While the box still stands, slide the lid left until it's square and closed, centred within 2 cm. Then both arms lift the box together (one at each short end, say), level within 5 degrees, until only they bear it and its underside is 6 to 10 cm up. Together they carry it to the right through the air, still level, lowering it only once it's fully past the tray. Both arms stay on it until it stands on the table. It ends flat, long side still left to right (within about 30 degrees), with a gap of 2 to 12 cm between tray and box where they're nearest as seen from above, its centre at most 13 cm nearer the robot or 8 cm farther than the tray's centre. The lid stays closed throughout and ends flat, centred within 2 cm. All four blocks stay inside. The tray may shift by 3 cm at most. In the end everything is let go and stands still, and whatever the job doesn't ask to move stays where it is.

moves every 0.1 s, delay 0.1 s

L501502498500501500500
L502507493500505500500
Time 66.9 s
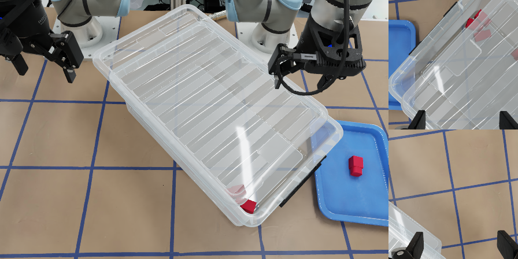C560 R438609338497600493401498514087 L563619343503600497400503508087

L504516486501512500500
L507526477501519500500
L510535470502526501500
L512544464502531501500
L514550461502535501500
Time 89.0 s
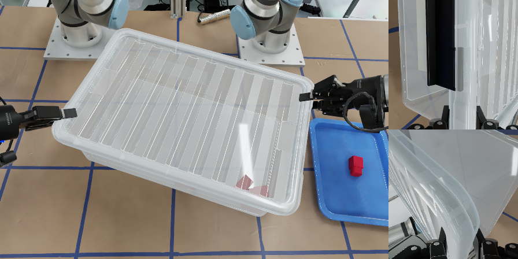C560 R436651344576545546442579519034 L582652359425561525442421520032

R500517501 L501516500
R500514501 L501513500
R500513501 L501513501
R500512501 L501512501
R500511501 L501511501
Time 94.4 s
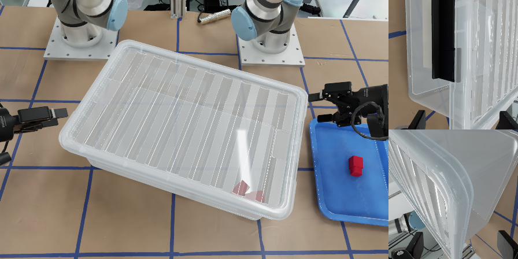C560 R428655346576545547442579519087 L589655356425562524441421519087

R491494504 L509495498
R495497502 L505498499
R498499501 L503500500
hold
L501502500
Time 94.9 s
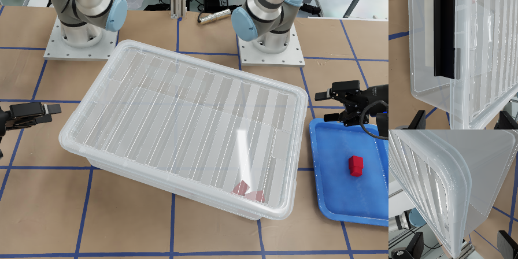C560 R426653347576545547442579519087 L592653355425562524441421519087

L500502500
hold
hold
hold
hold
hold
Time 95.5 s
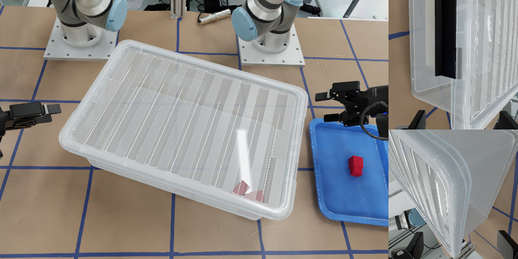C560 R426653347576545547442579519087 L592654355425561525442421519087

hold
hold
hold
hold
hold
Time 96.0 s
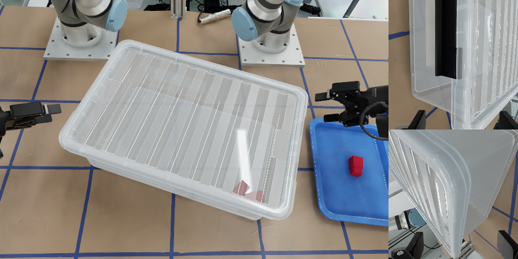C560 R426653347576545547442579519087 L592654355425561525442421519087

hold
hold
hold
hold
hold
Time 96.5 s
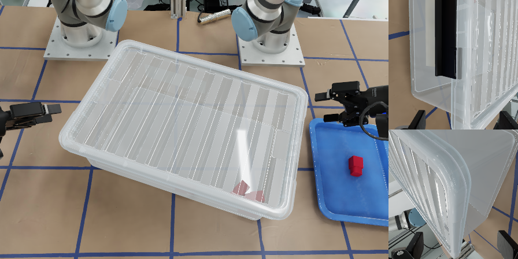C560 R426653347576545547442579519087 L592654355425561525442421519087

done
